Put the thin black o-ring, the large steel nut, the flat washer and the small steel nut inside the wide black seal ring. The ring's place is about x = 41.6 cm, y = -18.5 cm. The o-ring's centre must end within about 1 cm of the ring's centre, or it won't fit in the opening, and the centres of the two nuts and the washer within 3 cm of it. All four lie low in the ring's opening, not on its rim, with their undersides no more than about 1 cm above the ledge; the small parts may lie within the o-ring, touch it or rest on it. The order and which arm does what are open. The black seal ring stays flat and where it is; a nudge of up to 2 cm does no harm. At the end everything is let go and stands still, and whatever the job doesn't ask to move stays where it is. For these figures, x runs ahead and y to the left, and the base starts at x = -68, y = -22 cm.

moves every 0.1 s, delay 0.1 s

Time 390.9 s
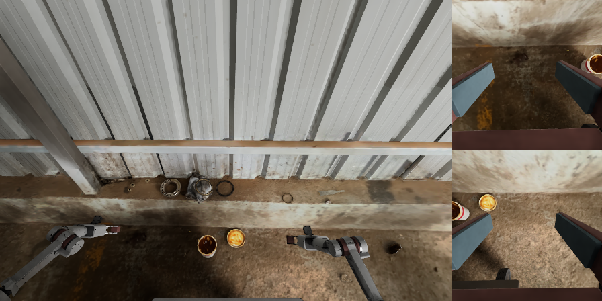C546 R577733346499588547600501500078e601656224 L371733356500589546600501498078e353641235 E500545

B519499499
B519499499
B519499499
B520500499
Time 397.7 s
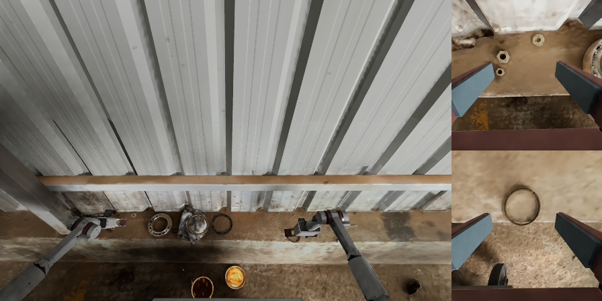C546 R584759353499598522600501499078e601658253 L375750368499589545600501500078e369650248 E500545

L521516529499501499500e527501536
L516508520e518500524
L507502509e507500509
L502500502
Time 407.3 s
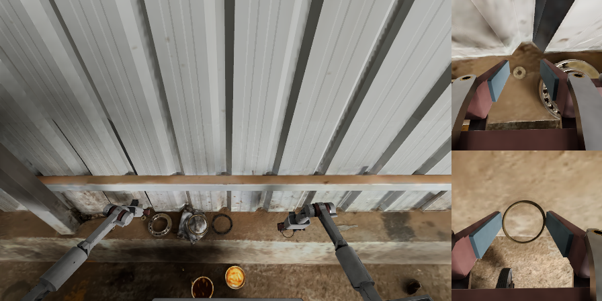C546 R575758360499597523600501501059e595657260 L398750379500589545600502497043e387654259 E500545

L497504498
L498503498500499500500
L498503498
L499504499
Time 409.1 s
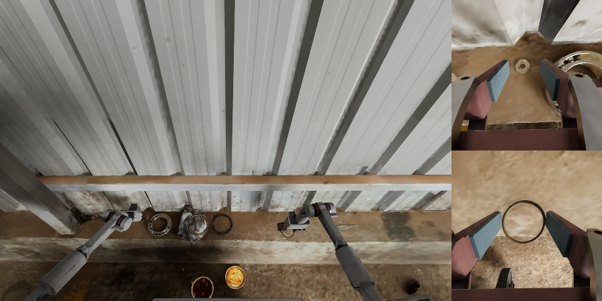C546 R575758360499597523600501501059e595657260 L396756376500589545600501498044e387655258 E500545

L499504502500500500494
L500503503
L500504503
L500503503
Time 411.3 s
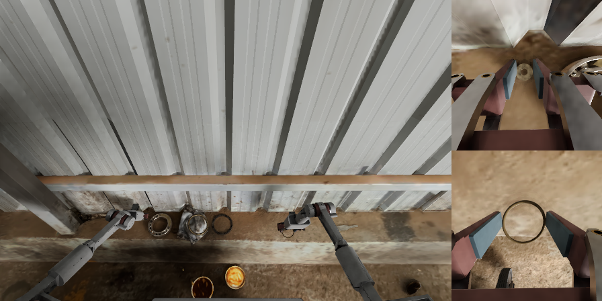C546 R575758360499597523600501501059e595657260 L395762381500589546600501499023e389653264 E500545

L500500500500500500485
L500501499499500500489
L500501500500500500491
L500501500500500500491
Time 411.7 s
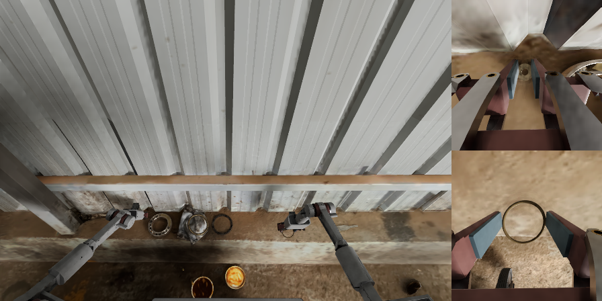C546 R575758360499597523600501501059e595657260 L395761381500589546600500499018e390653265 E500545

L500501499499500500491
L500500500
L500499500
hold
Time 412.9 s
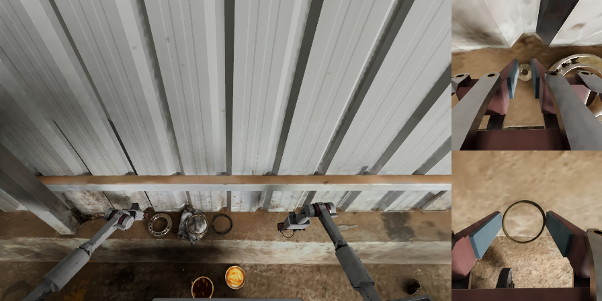C546 R575758360499597523600501501059e595657260 L397756378501589545600500498018e388655260 E500545

L499497499
hold
hold
hold
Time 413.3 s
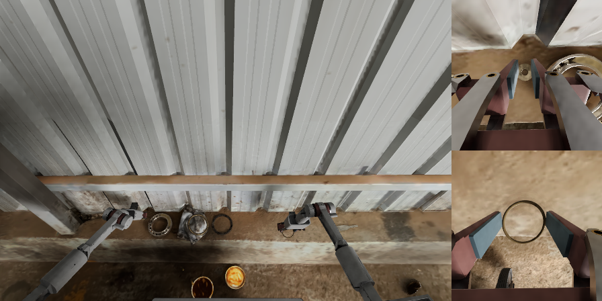C546 R575758360499597523600501501059e595657260 L397754377501589545600500498018e387655258 E500545

hold
R497500500 L505497500500500500507
R495500501 L510495500
R495500501 L510495500
R495500501 L511495499
R494500501 L512495499
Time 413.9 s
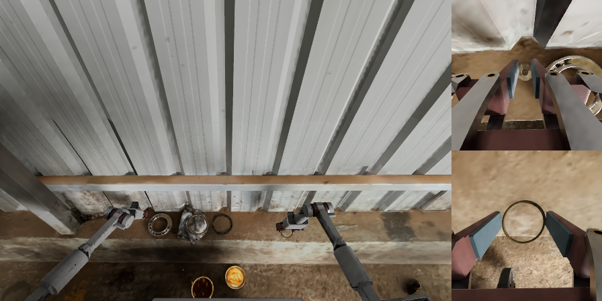C546 R573758360499597523600501501059e594657260 L399752377500589545600501499018e388655258 E500545

R495500501 L511495500
R495500501 L511496499501501500500
R494499501 L513495499
R494500501500499500500 L511496499
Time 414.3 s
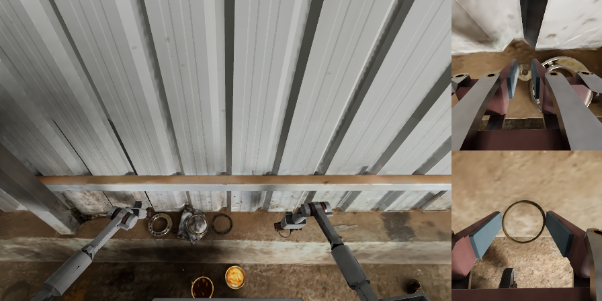C546 R571758361499597523600501501059e593657261 L403750377500589546600501498018e390656257 E500545

R495500501 L511496500500501500500
R495500501 L512496499
R495499501501499500500 L511496499
R494499501 L511496500500501500500
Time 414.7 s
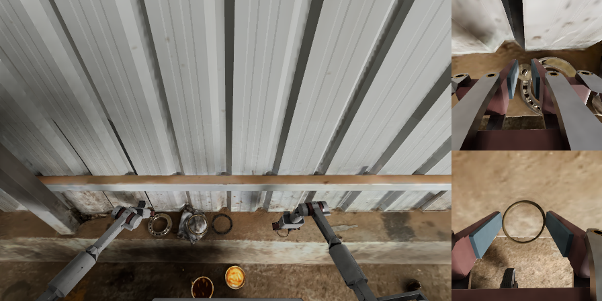C546 R569757361499597523600501502059e592656261 L408748377501589546600501497018e392657256 E500545

R494500502 L512495500
R495500500 L510496499500501500500
R495500500500499500500 L511496499500502500500
R494500501 L512496500
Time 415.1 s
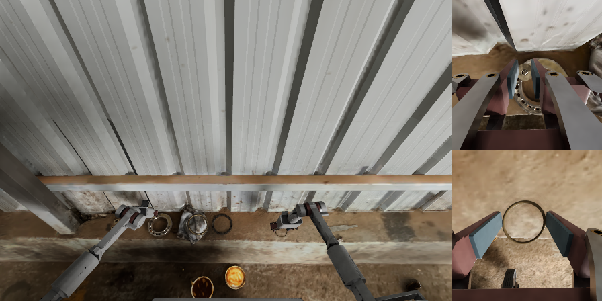C546 R567757361498597524600501503059e591656261 L413747376501589546600501496018e394657256 E500545

R495500501501499500500 L510497500
R495500501 L511496499500502500500
R494500500 L513495499
R495500501500499500500 L511496500
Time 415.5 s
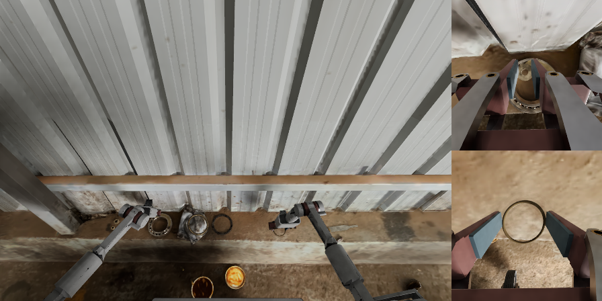C546 R565757362498597525600501504059e590656261 L417745376502589546600501494018e396657256 E500545

R495500501 L511496500500502500500
R494500501501499500500 L512495499
R494500501 L510496500500502500500
R495500501501499501500 L511496500
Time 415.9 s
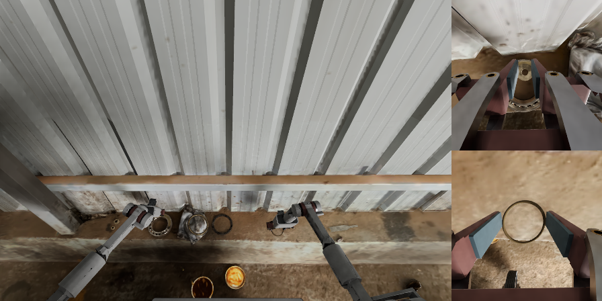C546 R562757362498597526600501505059e589656262 L422743376503589545600501491018e397657256 E500545

R494499501 L512495499500502501500
R495500500500499500500 L511496499
R495500500500498500500 L511496500500502500500
R494500501 L513496500
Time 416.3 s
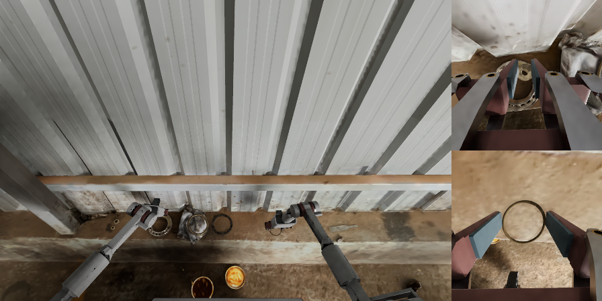C546 R560757362497596526600501507059e589656261 L426742375503589545599502489018e399658256 E500545

R495500501501499500500 L511496500500502500500
R495500501 L511496499
R494500501501499500500 L512496499500502500500
R495499501 L511497500
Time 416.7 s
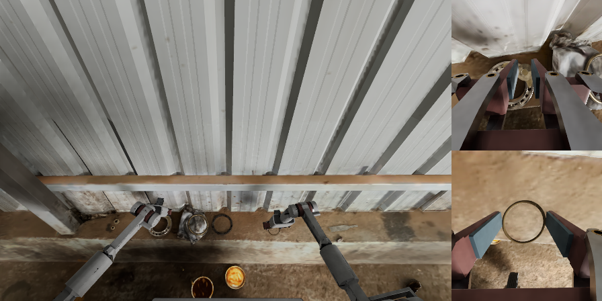C546 R558757363496596527600501509059e588656262 L431740375505589545599502486018e401658256 E500545

R495500500500498500500 L511497500500502500500
R494500501 L513497499500503500500
R495500501501499500500 L511498499
R495500501 L511499500500502500500
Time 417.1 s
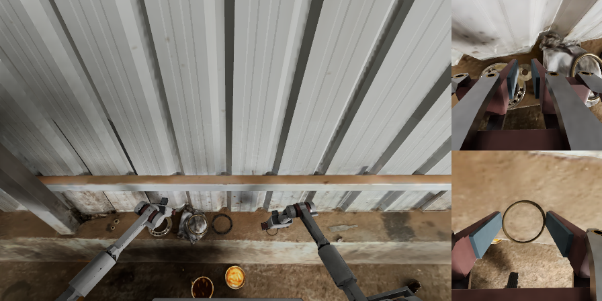C546 R556757363496596528599501511059e587656262 L436739374506589544599502483018e402658257 E500545

R495501500501499500500 L513499500500503500500
R495500501 L511499500
R495500500500498500500 L511499499500502501500
R494499501 L513499499500503501500
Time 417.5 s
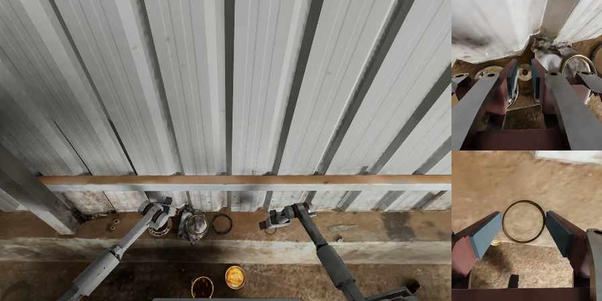C546 R554757364495596529599501512059e586656261 L441738374507589545598502480018e404658257 E500545

R495500501501499500500 L512499500
R495500502 L512500500500502500500
R494500501501498500500 L514500499500503500500
R495500500 L511500499
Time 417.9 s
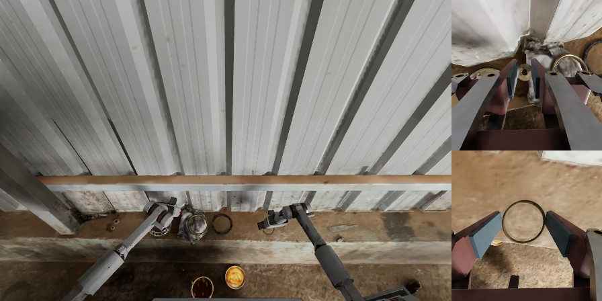C546 R552757364495595530599501514059e585656262 L446738374508589544597502477018e406658258 E500545

R495500500 L511500500500502500500
R494500501501499500500 L513499500500502500500
R495499501 L511499500501502500500
R495500500500498500500 L512500499500502500500
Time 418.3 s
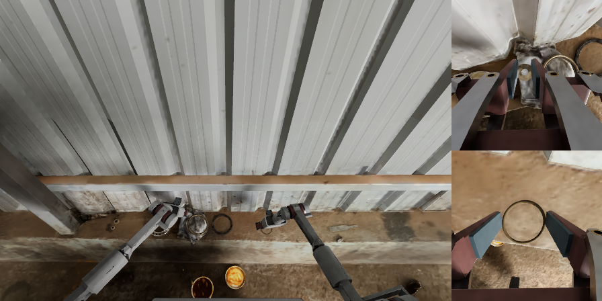C546 R549757364494595531599501516059e585656262 L451738374510589544597502474018e408658259 E500545

R494500501 L513500499500502500500
R496500501 L511500499500502500500
R495500501501499500500 L511500499500502500500
R494500501501498500500 L513500500500503500500
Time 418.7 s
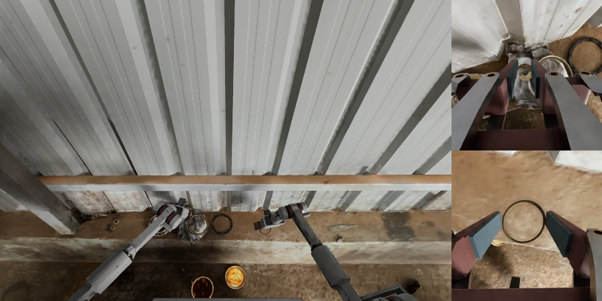C546 R547756365494595531598501518059e584655262 L455738373511589543596502471018e410657259 E500545

R495500500 L511500500
R495500501501499500500 L511499500500502501500
R494500501 L513500499
R495500500501499500500 L512500500500502500500e498499505
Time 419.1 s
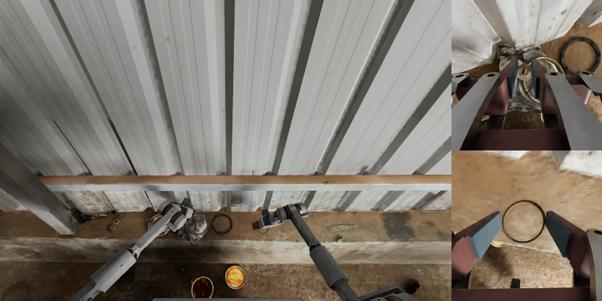C546 R545756365493594532598501520059e583655262 L460738373512590543595503468018e411657261 E500545

R495500501 L511500499e496499506
R494500501500498500500 L514498500501503500500
R495499501 L510499500
R495500501501499501500 L510500499500502500500
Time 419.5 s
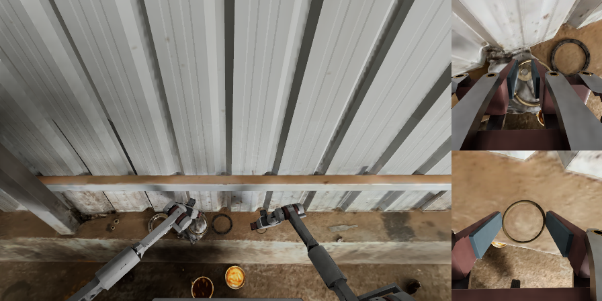C546 R543756365493594533598500522059e582655262 L466738372513589543594503465018e412657262 E500545

R494500501 L513501499
R496500500 L511500500
R495500501501499500500 L512500500500502500500
R494500501 L514501499e500497509
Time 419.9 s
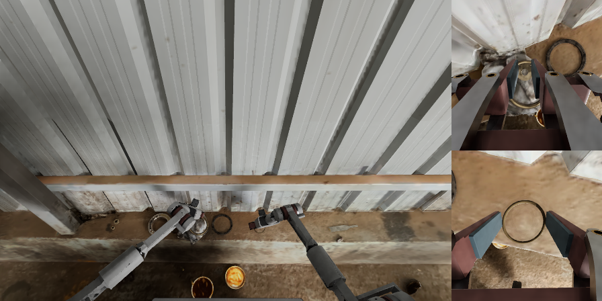C546 R541756366491594534597501523059e582655262 L470739372514590542593503463018e414656263 E500545

R495500500500499500500 L511501499500502500500e498497509
R495500500 L510502500
R494500501501499500500 L512503500500501501500
R494499501 L511503500
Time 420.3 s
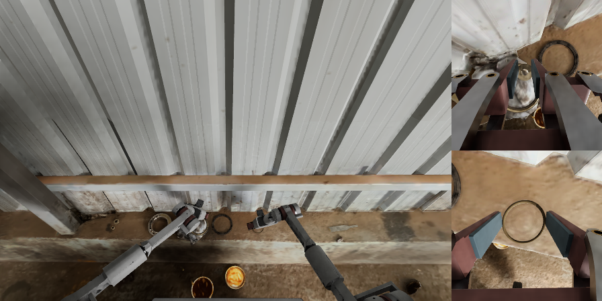C546 R538756366491594534597501524059e581655263 L475740371514590542592504461018e415655266 E500545

R495500501500499500500 L512503500500502500500e500497508
R494500501 L512506499e499497509
R495500501501499500500 L508505500
R495500501 L508506500
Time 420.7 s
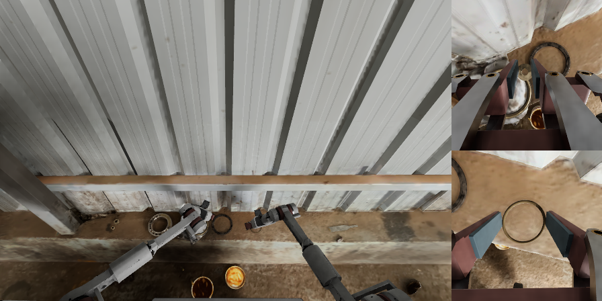C546 R536756366490593535597501526059e580655263 L481741371515590542591503459018e417654268 E500545

R494500500e502499504 L511507500500501500500
R494500500e503499505 L510506499
R497500501500498499500 L508506499e499497508
R496500501 L509507500e499496510
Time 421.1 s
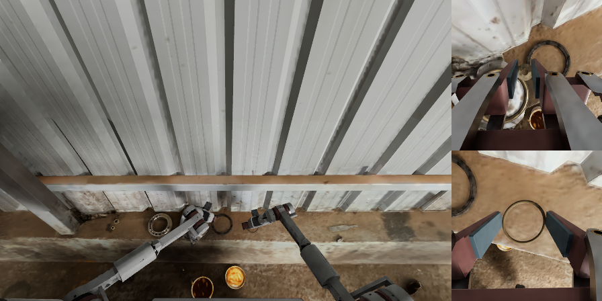C546 R533756366490593535596501527059e580654264 L484744371515590542591504459018e419654270 E500545

R495499501 L507507501500502501500
R495500501 L507507500
R495500501 L507506500
R496500501 L507506499
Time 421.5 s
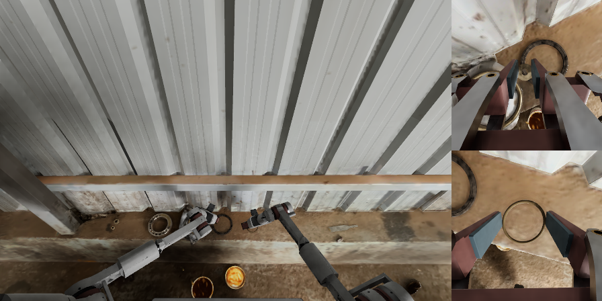C546 R532756367490593535596500528059e579654265 L486747371515590541590504458018e420652273 E500545

R496500501501500501500 L506505500e499497507
R497500501 L505504500e497497509
R498500500 L504504501
R497500500 L504505500
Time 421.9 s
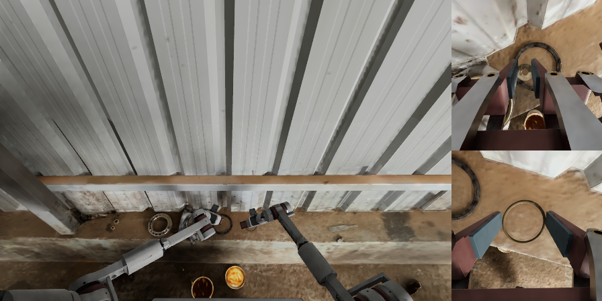C546 R531756368489593536596500528059e578654265 L490749371516590541590504457018e421651275 E500545

R497500500 L504504500
R498500500 L503503500
R498500501 L503503500e498498506
R498500501e504500504 L502502500e496498506
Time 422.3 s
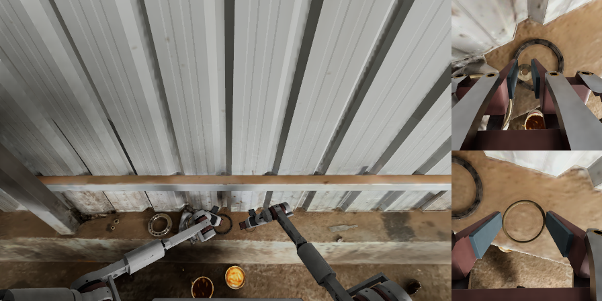C546 R530756367489593536596500528059e578653265 L491751371515590541590504458018e422650276 E500545

R498500500e505500504 L502501501
L503503500
R499500500 L503503500
R498500500 L502503500
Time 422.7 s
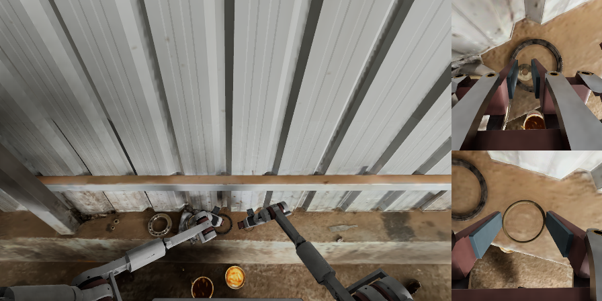C546 R528756367489593536596501528059e578653267 L491752370515590541590504457018e423650278 E500545

R498500501 L503503501
R498500501 L503503500
R498500500 L503503500
R498500500 L503503500
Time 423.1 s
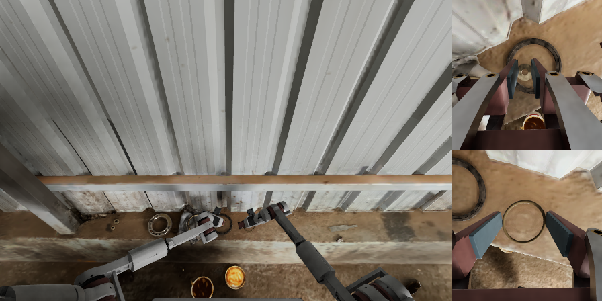C546 R528756367489593536596500528059e578653267 L493754370515590541590504457018e424649278 E500545

L502501500
hold
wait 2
L501506502
L501512504
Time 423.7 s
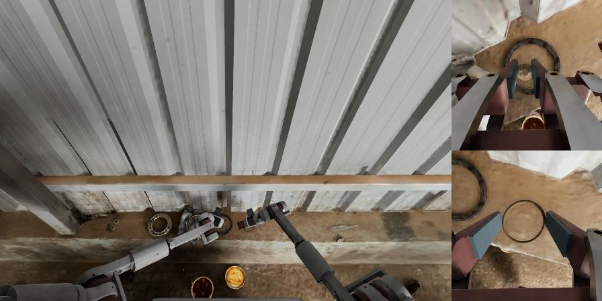C546 R528756367489593536596500528059e578653267 L493755370515590541590504457018e426649279 E500545

L502513505
L501512505
L501507503
L500504501
